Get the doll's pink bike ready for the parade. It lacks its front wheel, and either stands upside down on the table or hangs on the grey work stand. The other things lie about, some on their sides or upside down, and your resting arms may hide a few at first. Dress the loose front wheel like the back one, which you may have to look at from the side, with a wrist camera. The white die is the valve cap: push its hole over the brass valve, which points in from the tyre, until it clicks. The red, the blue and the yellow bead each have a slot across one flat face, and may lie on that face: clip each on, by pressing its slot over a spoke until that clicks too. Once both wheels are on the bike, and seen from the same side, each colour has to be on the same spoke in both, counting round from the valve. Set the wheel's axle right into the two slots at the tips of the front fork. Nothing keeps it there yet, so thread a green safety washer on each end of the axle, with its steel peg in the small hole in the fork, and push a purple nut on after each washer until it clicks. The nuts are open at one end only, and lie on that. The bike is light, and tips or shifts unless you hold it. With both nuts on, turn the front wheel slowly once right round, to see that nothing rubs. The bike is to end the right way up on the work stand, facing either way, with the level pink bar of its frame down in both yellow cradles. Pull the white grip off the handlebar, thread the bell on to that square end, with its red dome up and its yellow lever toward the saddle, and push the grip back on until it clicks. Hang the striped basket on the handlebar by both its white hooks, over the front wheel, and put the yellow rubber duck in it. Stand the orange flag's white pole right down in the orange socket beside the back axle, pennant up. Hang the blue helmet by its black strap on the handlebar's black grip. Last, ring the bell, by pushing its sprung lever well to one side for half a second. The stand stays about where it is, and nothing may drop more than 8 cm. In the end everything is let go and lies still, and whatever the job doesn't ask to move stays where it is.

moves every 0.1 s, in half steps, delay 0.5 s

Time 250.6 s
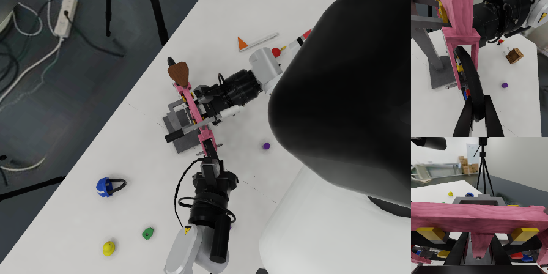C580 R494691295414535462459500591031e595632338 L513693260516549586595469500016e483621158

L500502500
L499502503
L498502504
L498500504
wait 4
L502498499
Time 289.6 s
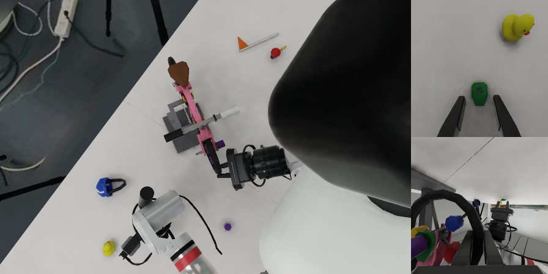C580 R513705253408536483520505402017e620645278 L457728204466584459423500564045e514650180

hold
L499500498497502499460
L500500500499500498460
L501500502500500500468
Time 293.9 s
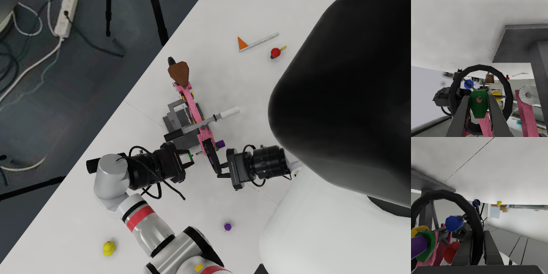C580 R513705253408536483520505402017e620645278 L492703264566571525460505592029e490643206

L522502507
L518502505
L515502504
L513502506e492496488
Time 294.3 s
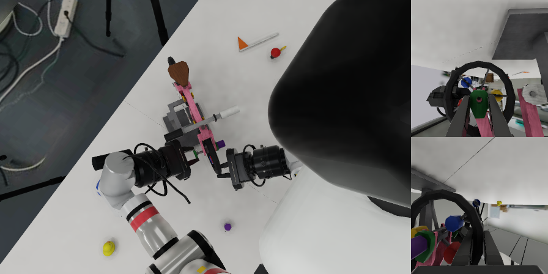C580 R513705253408536483520505402017e620645278 L497702266566571525460505591029e491644204

L507502503e488494489
L502500499
hold
hold
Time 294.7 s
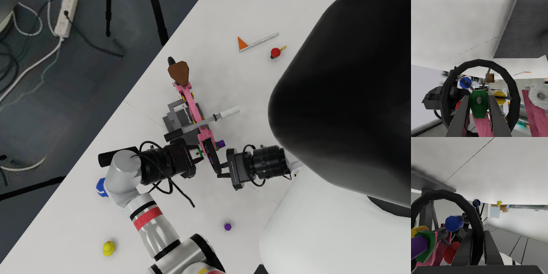C580 R513705253408536483520505402017e620645278 L500702268566571525460505591029e491644202

hold
hold
L502500499502500499514
L502500499502500499511
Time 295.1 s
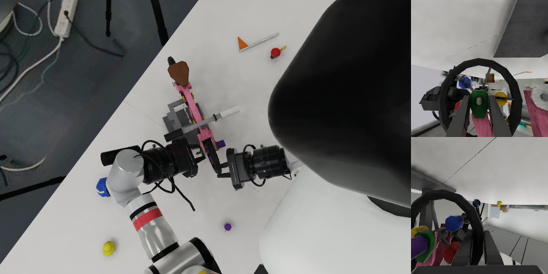C580 R513705253408536483520505402017e620645278 L501702268566571525460505591030e490644201

L502500499500500500509
hold
hold
hold
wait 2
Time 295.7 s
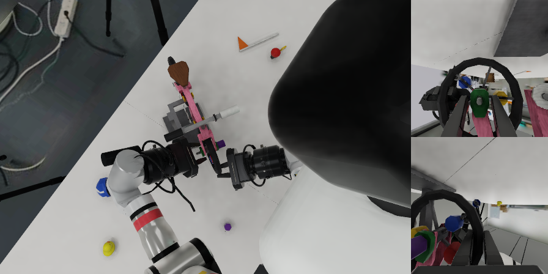C580 R513705253408536483520505402017e620645278 L501702268566570526460504591039e491644201

L485486496
L472472490
L469460472503506512500
L477458455507514524500
L510480426510528547500e494484394
L540500408512536562500e509478369
L561514397513542566500
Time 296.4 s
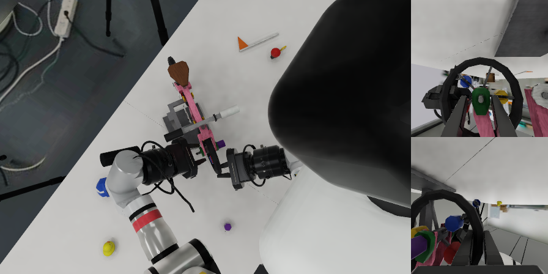C580 R513705253408536483520505402017e620645278 L499700267566571525460505591039e490643198

L559518398514542568500
L561524401513542566500
L561530401512540564500
L564538402512540564500
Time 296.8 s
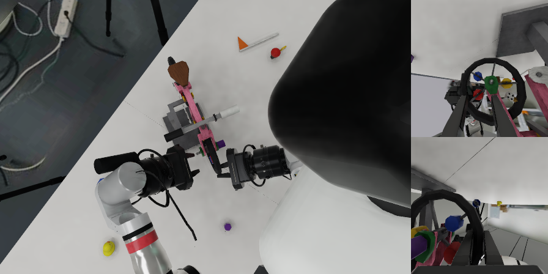C580 R513705253408536483520505402017e620645278 L498695256549584522474490596039e489640185

L567546399512542564500
L572556396513544566500e616440410
L578562390513548570500e630434425
L579564394512546569500e632442445
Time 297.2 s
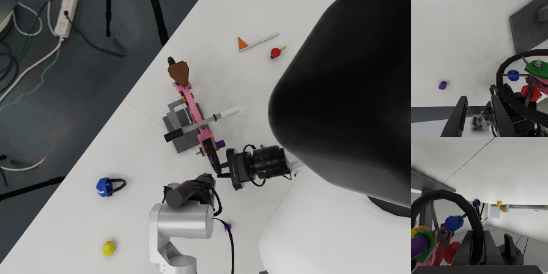C580 R513705253408536483520505402017e620645278 L508700236507597522512477597039e498635161

L575546421509540549500e602458465
L579544428507540546500e598470480
L564534445503528529500e569482492
L547528459503522522500e547494502
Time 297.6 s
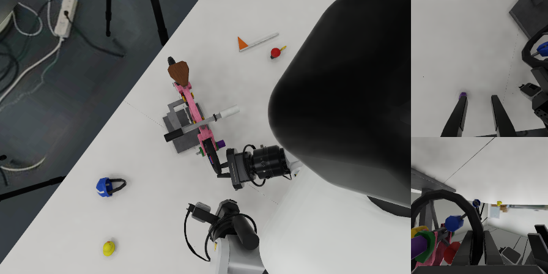C580 R513705253408536483520505402017e620645278 L515710219470590533544483588039e517626144

L528524467503516519500
L512516482502508511500
L506506494
hold
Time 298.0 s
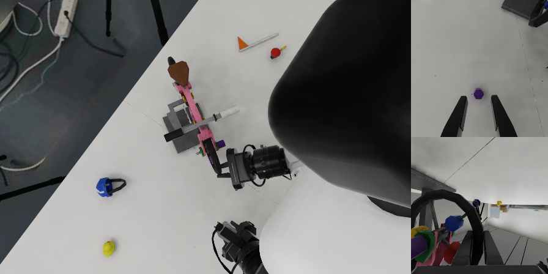C580 R513705253408536483520505402017e620645278 L523717208453577544563494578039e530621139

hold
L495502503500512500500
L490504507500524500500
L480508506501542502500
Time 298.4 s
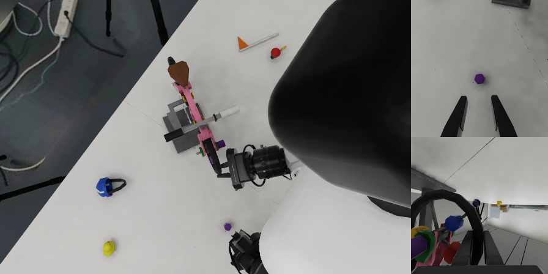C580 R513705253408536483520505402017e620645278 L528721202450571549570500571039e536621140

L477510508501556502500
L476516511499544503500
L479520519499528503500
L487522523500514500500
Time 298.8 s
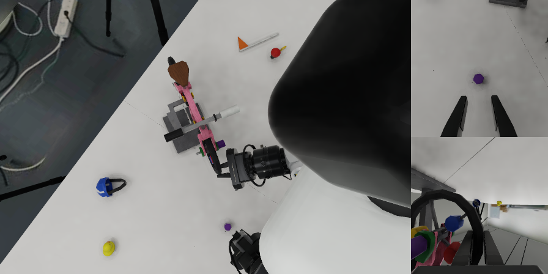C580 R513705253408536483520505402017e620645278 L528721202453571552574500567039e533621139

L485524524
L488522525
L488520522
L492510513
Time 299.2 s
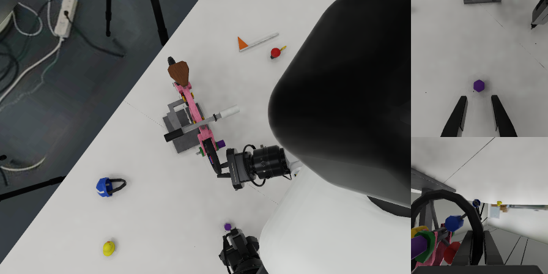C580 R513705253408536483520505402017e620645278 L524725205472571565592500539039e522621139

L494502506
L497500502
L497500502
L497500502
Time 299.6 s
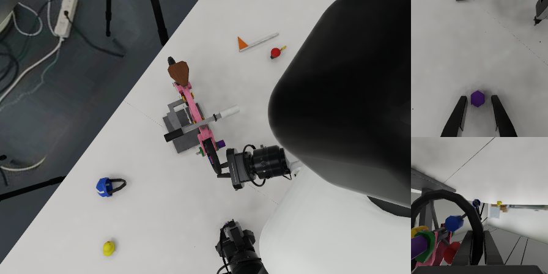C580 R513705253408536483520505402017e620645278 L522729209473571565593500537039e521624141

L497500502
L497500502
hold
L498500501500500500461
L500500500500500500461
L500500500500500500475
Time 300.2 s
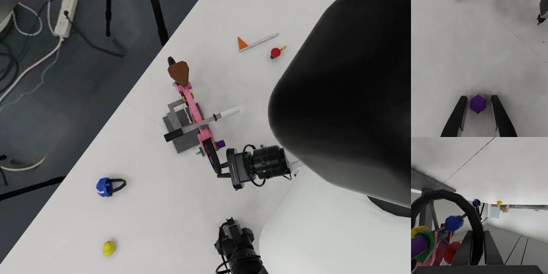C580 R513705253408536483520505402017e620645278 L522729210473571565593501537039e521625142

L500500500500500500479
L500500500500500500479
L500500500500500500479
hold
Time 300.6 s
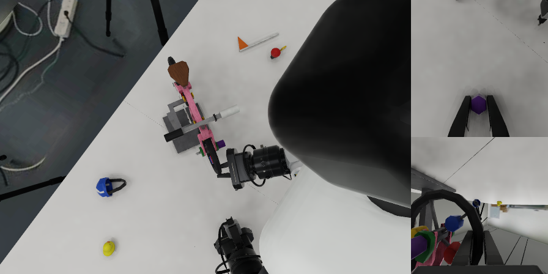C580 R513705253408536483520505402017e620645278 L521730210473571565593501537022e520625142

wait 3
L498478501
L498456501
L461448502506492469490
L425450507510486443490
L390452526514486435490
L397460540516486427490
L405466559514484428490
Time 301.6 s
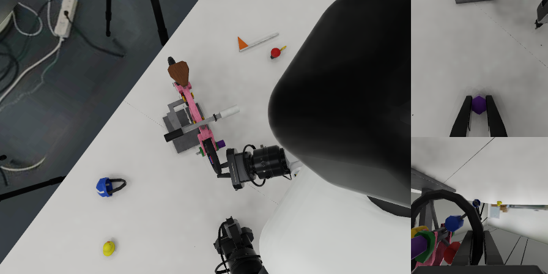C580 R513705253408536483520505402017e620645278 L521727210473571566593501537022e518623141

L415466581516482427490
L439466606517484428490
L452468619516484434490
L476470627514488438490
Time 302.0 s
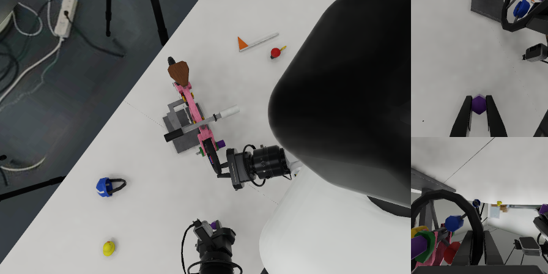C580 R513705253408536483520505402017e620645278 L506716215503571571575452545022e501615142

L486474627513488443490
L496478620512490449490
L499480609510490454490
L500486582508494468490
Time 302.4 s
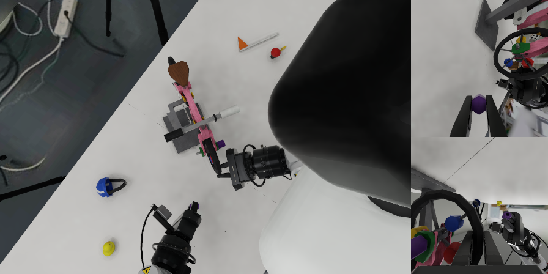C580 R513705253408536483520505402017e620645278 L493710234527554580532417545022e490622154

L502490557504496478490
L499496524502498489490
L502500506
hold
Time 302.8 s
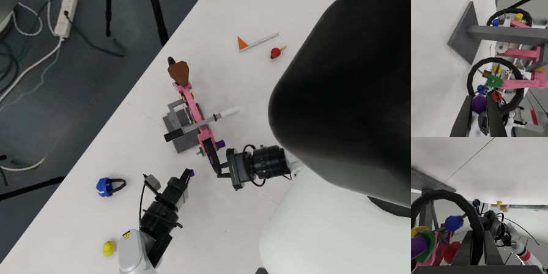C580 R513705253408536483520505402017e620645278 L491704258537534586494408539022e486634171

hold
hold
L511500505502502499490
L520500508504504499490
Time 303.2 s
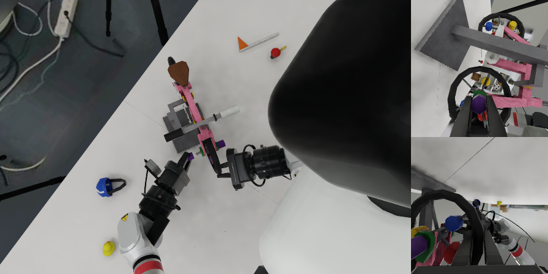C580 R513705253408536483520505402017e620645278 L491703265539528588485408537022e486638180

L522500507
L518500505
L518502505
L519500507
L518500505
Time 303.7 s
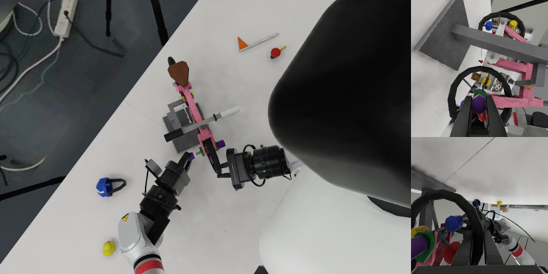C580 R513705253408536483520505402017e620645278 L493703266540527588485408535022e487638180

L516500506
L515500504
L508500502
L508500502
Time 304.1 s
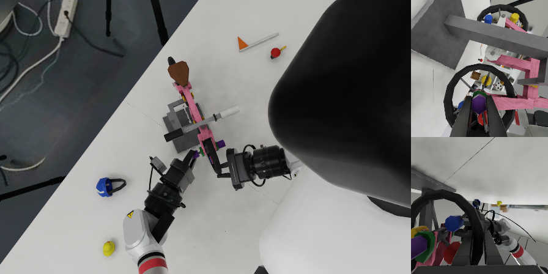C580 R513705253408536483520505402017e620645278 L496703268540527588485407535022e488639180

L507500500
L507500500
L508500502
L506500501
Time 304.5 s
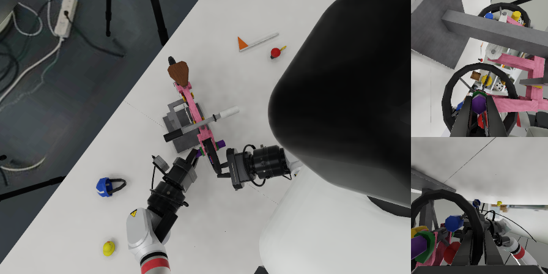C580 R513705253408536483520505402017e620645278 L497703268540527588485408535022e488639179

L506500501
L507498500500500500514
L507498500500502500511
L506498501500502500508
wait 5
L494498487
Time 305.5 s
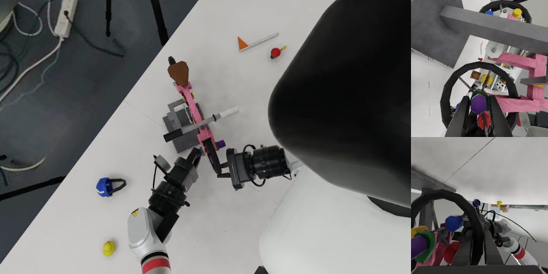C580 R513705253408536483520505402017e620645278 L498703268541527587485407535031e488639179

L489494476
L483490463
L481488460
L483490463
L487492470
L492494484
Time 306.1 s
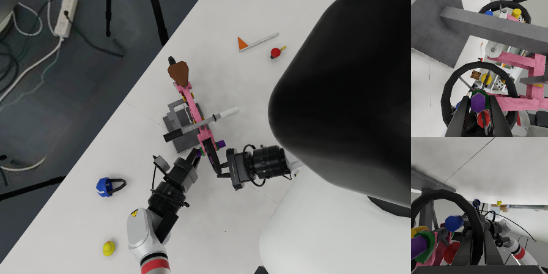C580 R513705253408536483520505402017e620645278 L497702266541527587486408535031e488638177

L496498493
hold
hold
hold
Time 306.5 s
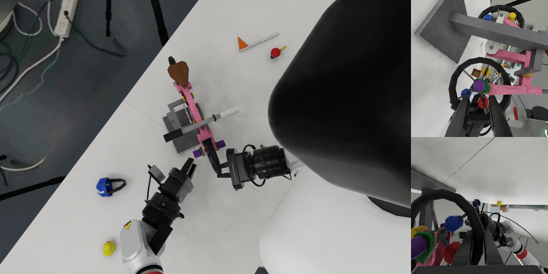C580 R513705253408536483520505402017e620645278 L494700259541527587486408535031e487636174

R500492500487500494490
R502482499473500489490
R501472502462500482490
R501466504452500479490
R499466510452498479490
R497468514452498479490
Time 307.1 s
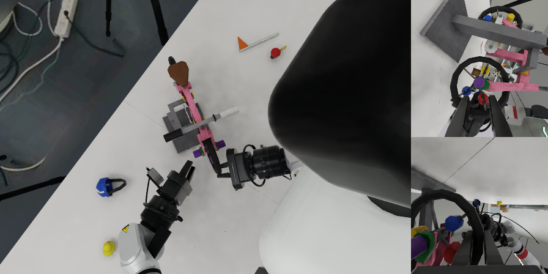C580 R512704253409536482520501402017e621645279 L494700258541527587486407535031e487635173

R495468518451500477490
R493468522451500477490
R492472524452500479490
R489472527451498480490
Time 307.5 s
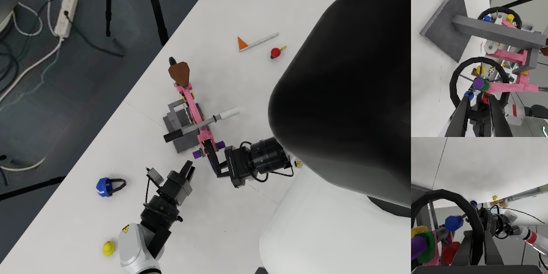C580 R512697253414541469518466408017e622645286 L494700258541527587486407535031e487635173

R488476529452498479490
R488480529455498480490
R490486524466500485490
R492490520473500489490
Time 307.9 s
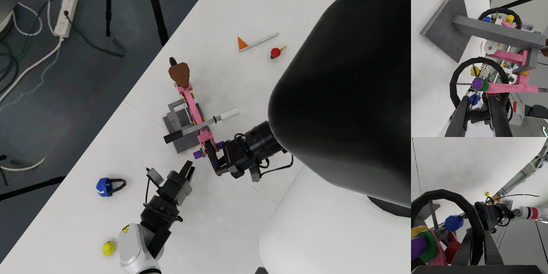C580 R511691256421540453509433427017e618645300 L494700258541527587486407535031e487635172

R494494513487500494490
R497500509
R498500504
R498498504
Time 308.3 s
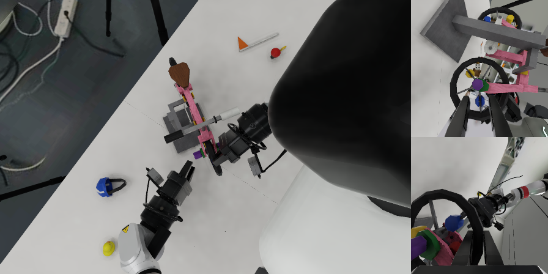C580 R509687261426534442500413450017e613644313 L494700258541527587486407535031e487635172

R498498504
R498498504
R498498504
R498498504
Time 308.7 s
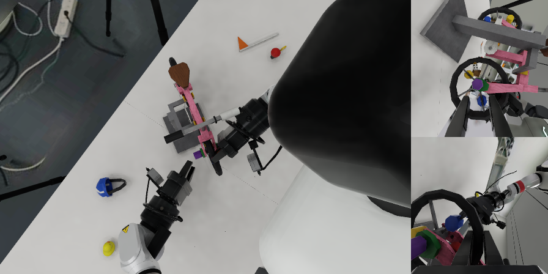C580 R509686262428531438496409458017e611644315 L494700258541527587486407535031e487635172

R498498504
hold
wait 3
R500500500500500500514
R500500500500500500508
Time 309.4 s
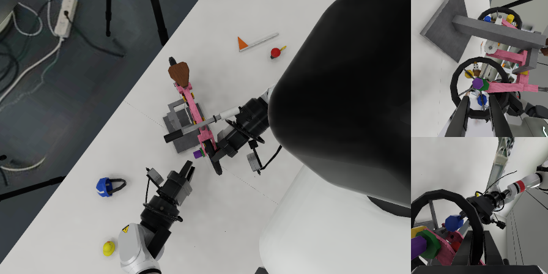C580 R509686263428531439496409458017e611644315 L494700258541527587486407535031e487635172

R500500500500500500505
hold
hold
hold
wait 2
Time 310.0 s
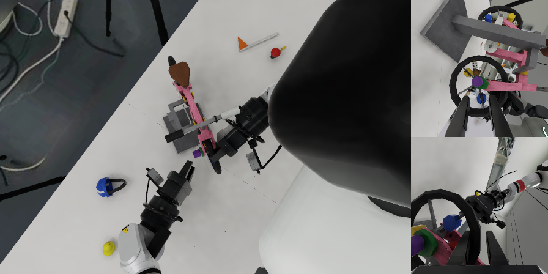C580 R508686263427531439497409458025e611644315 L494700258540527587486407535031e487635172

hold
R517494511
R533488524
R554494519492512488500
R568504508484524477500
R571526477473538463500
R566540455464550454500
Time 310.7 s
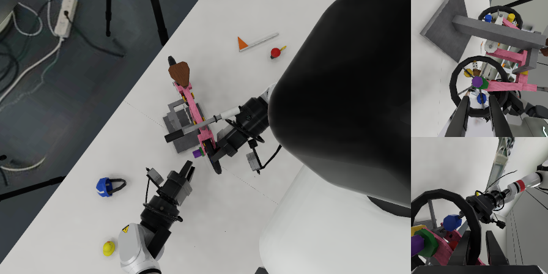C580 R509686263427531439497409458025e612643315 L494700258540527587486407535031e487635172

R554542447461554456500
R540544459459558460500
R527548472454560468500
R524554474452560472500
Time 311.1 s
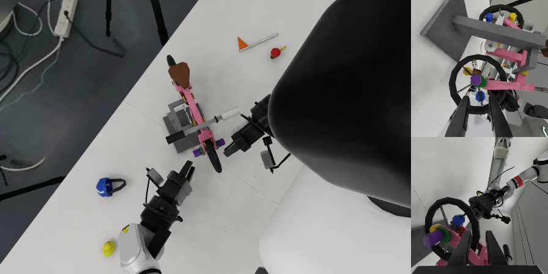C580 R521686265423536448476407471024e625638310 L494700258540527587486407535031e487635172

R508548476449552481500
R503532483466532492500
R502540489467530493500
R492542491457532497500e432542574
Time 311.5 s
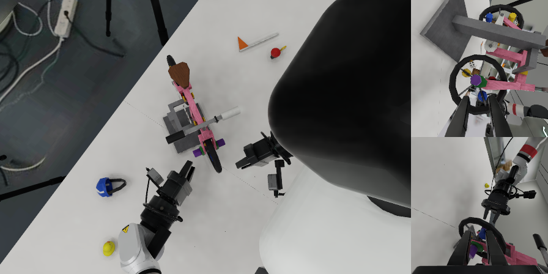C580 R529694257418545465449414509024e634636290 L494700258540527587486407535031e487635172

R487534492466518503500
R478532500463520506500
R483526499467518505500
R469526504465510509500
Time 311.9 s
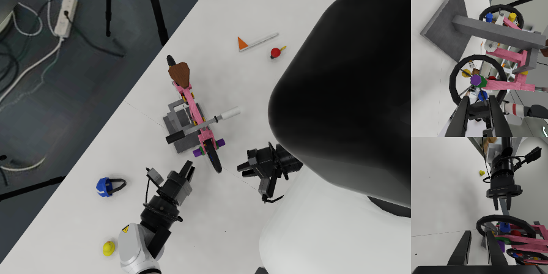C580 R530703254413546482453434558024e630639292 L494700258540527587486407535031e487635172

R473518506474506508500
R460524515471508510500
R462524511462508508500
R461520514472504509500
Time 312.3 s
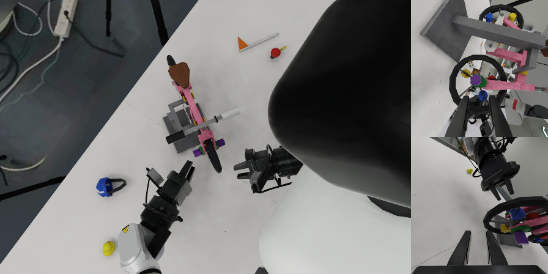C580 R527709253410540484464451579024e619645300 L494700258540527587486407535031e487635172

R479510504487502506500
R493502497
hold
hold
